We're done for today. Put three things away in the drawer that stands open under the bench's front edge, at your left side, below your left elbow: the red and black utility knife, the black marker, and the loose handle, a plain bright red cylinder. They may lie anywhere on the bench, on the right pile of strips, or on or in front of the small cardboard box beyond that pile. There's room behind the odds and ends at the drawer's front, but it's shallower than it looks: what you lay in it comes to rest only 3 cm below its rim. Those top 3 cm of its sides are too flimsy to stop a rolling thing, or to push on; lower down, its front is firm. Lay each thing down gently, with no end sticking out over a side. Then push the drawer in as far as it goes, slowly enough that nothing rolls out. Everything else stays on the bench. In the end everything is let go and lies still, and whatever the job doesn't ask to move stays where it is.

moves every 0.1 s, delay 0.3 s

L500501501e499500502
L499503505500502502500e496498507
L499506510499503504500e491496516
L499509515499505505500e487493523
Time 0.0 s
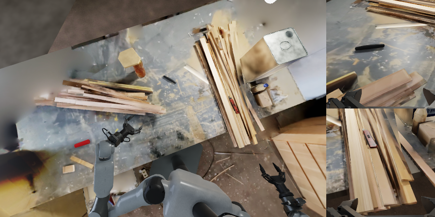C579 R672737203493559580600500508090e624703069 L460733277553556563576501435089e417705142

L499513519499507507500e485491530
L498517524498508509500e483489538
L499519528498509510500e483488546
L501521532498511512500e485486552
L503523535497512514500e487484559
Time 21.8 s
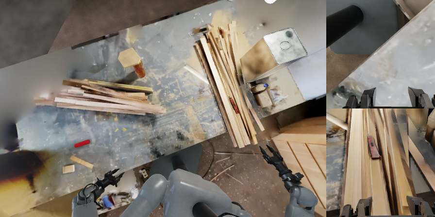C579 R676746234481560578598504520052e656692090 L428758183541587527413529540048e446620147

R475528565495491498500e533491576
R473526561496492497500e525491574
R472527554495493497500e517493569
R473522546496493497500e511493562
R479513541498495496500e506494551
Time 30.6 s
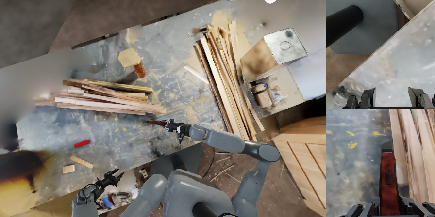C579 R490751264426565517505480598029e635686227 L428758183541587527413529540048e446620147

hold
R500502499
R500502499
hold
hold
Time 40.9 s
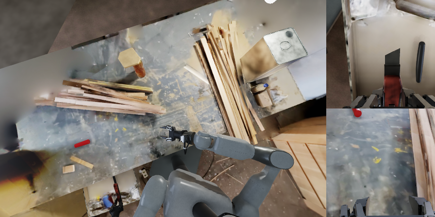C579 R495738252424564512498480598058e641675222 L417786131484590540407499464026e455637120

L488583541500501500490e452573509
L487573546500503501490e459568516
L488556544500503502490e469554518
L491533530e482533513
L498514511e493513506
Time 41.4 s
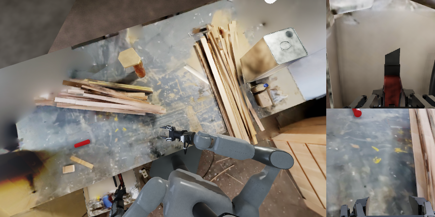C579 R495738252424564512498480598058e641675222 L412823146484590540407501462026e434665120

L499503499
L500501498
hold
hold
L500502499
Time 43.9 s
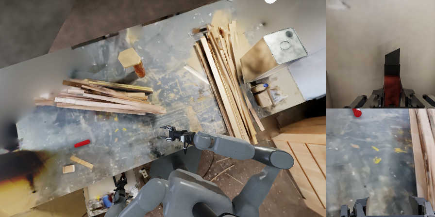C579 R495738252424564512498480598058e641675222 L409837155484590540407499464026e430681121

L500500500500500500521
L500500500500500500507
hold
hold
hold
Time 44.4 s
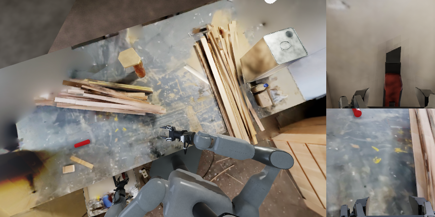C579 R495738252424564512498480598058e641675222 L409837155484590540407499464068e430680122

hold
L501476497
L502452494
L502441491
L504441495e520443500
L504441496e527445499
L503441495
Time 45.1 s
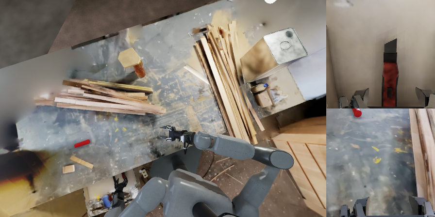C579 R495738252424564512498480598058e641675222 L409825153484590540407499464069e431669123

L488449501498492501500
L473457507496485502500
L466463514496484503500
L463466513496483503500
L461468514496483503500
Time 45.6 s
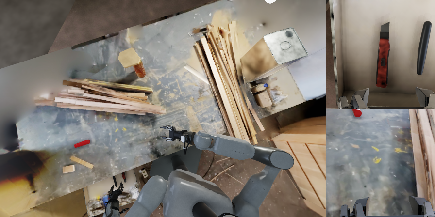C579 R495738252424564512498480598058e641675222 L407797151480591536410498456069e441642126

L459469514496483503500
L458470514496484503500
L458470514495484503500
L457470514495483503500
L456470515496484503500
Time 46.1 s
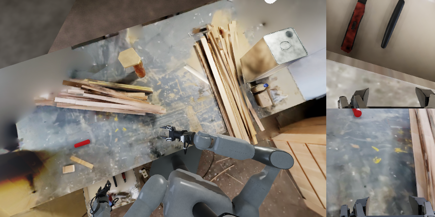C579 R495738252424564512498480598058e641675222 L386780156466592520430489429069e444629136

L455471513496484503500
L454471513495483504500
L453470513495483504500
L453470514495484503500
L452469513495483504500
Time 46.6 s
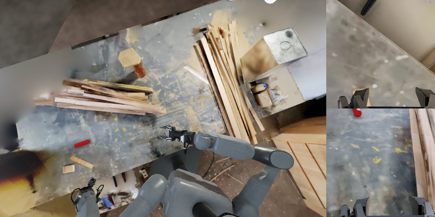C579 R495738252424564512498480598058e641675222 L365766162459591499457480412069e443623147

L451469514496483504500
L469481508498491503500
L486492503499498502500
L499500498
hold
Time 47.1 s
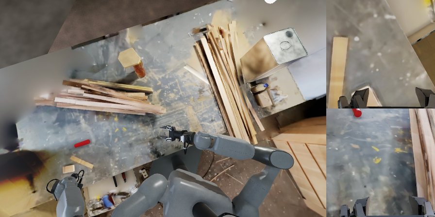C579 R495738252424564512498480598058e641675222 L344752168459589480486472405069e435623160

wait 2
L497502501501498500500e497504499
L489509507504495499500e489513495
L480518518509490498500e478527490
L474525529513486497500e471539488
L471529542517484495500e467549489
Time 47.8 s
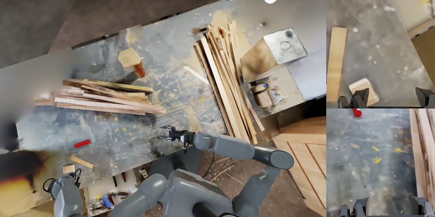C579 R495738252424564512498480598058e641675222 L341752169459589479490472405069e433626160

L472530554520483492500e466556493
L476528564522484491500e468559500
L480522571522486490500e472557506
L485514571521488489500e477553511
L488506566520490491500e483544513
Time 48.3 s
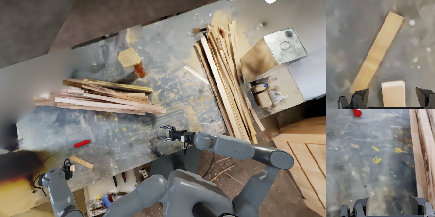C579 R495738252424564512498480598058e641675222 L331767189474596494515498401069e419647157

L491500551516493494500e489532512
L495498530509496496500e494519508
L497498512504498498500e497508504
L498499503
hold
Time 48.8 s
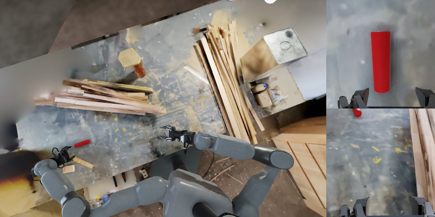C579 R495738252424564512498480598058e641675222 L326772220489597522533525409069e409668161

hold
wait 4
L504515505e498507502
L515547519e495521507
L527569533e493531514
L529558534e494527514
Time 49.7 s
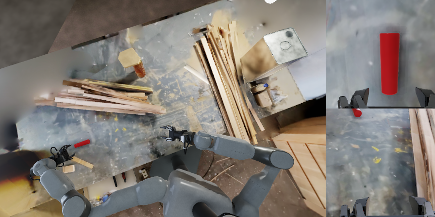C579 R495738252424564512498480598058e641675222 L326772222490596525534527410069e408671163

L515526516e498512507
L502505501
L500501498
L500501498
L500501498
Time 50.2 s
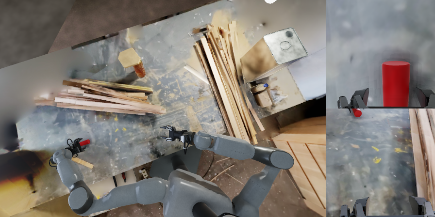C579 R495738252424564512498480598058e641675222 L334793233490596525534527410069e406680167

L500501498
L500501498
L500501498
L500501498
L500501498499500500460
L500501498499500500460
L501501500500500500460
L501500501500500500460
L501500501500501500466
L501500501500501500466
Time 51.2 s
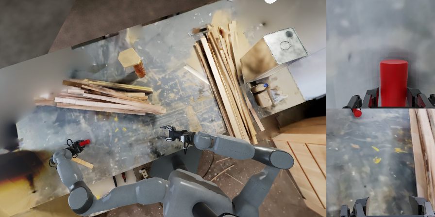C579 R495738252424564512498480598058e641675222 L333793232490596525534527410037e406680167

L501500500500500500466
L501482500
L501465501
L500453494503493500490
L502451484506485499490
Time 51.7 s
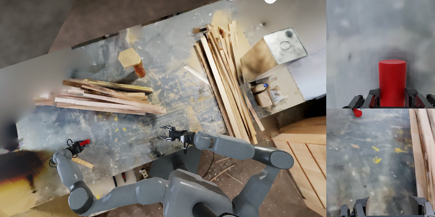C579 R495738252424564512498480598058e641675222 L334793232490597524534526410034e407679165

L504456469506482498490
L506462464506483498490
L505479480504491499490
L503492497
L504499508
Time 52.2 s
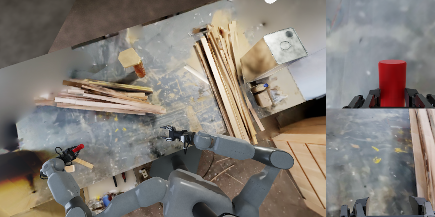C579 R495738252424564512498480598058e641675222 L334772221486595527554530421034e412671151

L501498505
L500497504
L500497504
L499497504
L500497504
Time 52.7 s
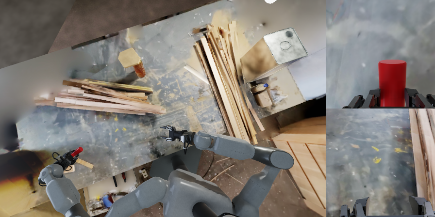C579 R495738252424564512498480598058e641675222 L335769217485595528558532425034e415669145

L500497504
L500498503
L500498503
L500498503
L500498503
L500498503
L499498503
L499498502
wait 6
L501503490499497498490e502498498
L503509461498486496490e508493488
L506517419496472493490e517485474
L517522382494461490490e527479464
L533524363492454488490e534475461
L552521357491450487490e539474462
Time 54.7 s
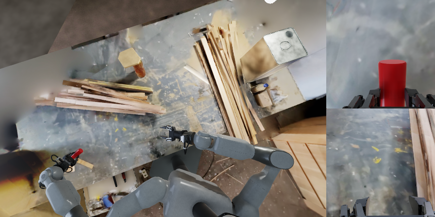C579 R495738252424564512498480598058e641675222 L335770209485595527569529434034e417667142

L567516365491450487490e541474465
L573511385492456487490e539477472
L566507415495465489490e531483480
L545504450497478493490e520489488
L520502480498492497490e508495496
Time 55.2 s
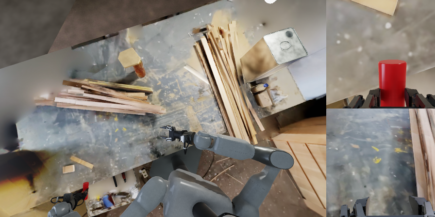C579 R495738252424564512498480598058e641675222 L356779142493600505599506510034e434655125

L506501496
L502501498
L502501498
L502501498
L502501498
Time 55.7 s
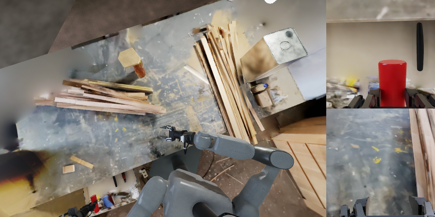C579 R495738252424564512498480598058e641675222 L371780125501600500594499535034e441653120

L501500497
L502500497
L502501498
L501501498
L501501498
L501501498
L501501498
L501500498
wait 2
L501514500e494508501
L501549502501498498490e479529504
L502589510502497496490e462556511
L500609519501498497490e455572521
L494604526499501500490e458572530
L488581527498502502490e467560532
L488549520498502502490e480538524
L493519506e493515511
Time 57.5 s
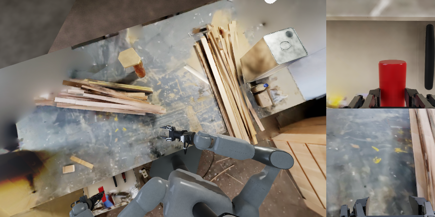C579 R495738252424564512498480598058e641675222 L370816130504600502593496538034e428672125

L498503497
L499500497
hold
hold
hold
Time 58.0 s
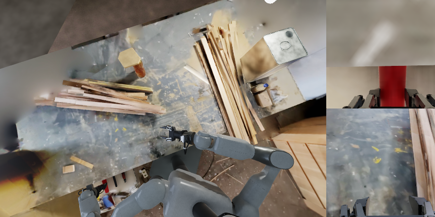C579 R495738252424564512498480598058e641675222 L367833137502600500594499535034e419687134

hold
L501502500
L500503500
L500504500
L500504500
L500504500
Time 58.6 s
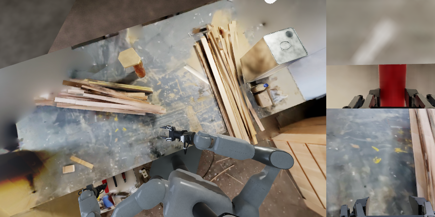C579 R495738252424564512498480598058e641675222 L367834137502600499593499536034e419687134

L499504500
L500504500
L500500500
hold
L500499500
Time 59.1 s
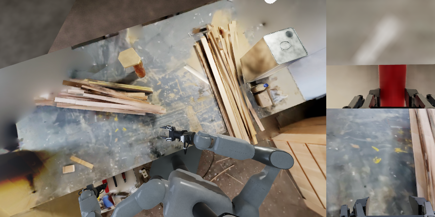C579 R495738252424564512498480598058e641675222 L366835137502600500593499536034e419688134

hold
L500500500500500500531
L500500501500500500531
L500500500500500500528
L500500500500500500510
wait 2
